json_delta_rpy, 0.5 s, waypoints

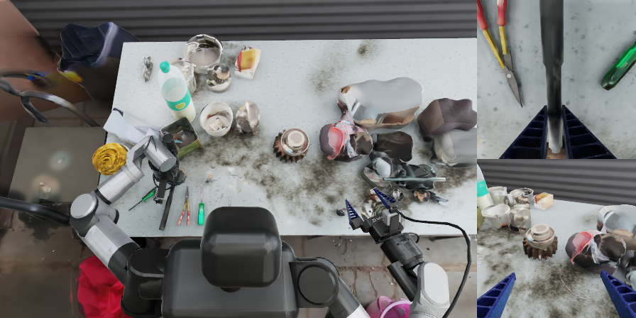R 242 -427 258, 90 34 -27, 36 -93 2, 103. L 337 260 45, -18 4 -98, 17 98 0, 19. Camera 52 -25 1171, 33 1 -94, 0 -100 -1

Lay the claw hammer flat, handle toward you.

{"left": {"position": {"x": 19.8, "y": 18.0, "z": -29.8}, "rotation": {"roll": 0.0, "pitch": 0.3, "yaw": 6.8}, "grip": 0.31}}
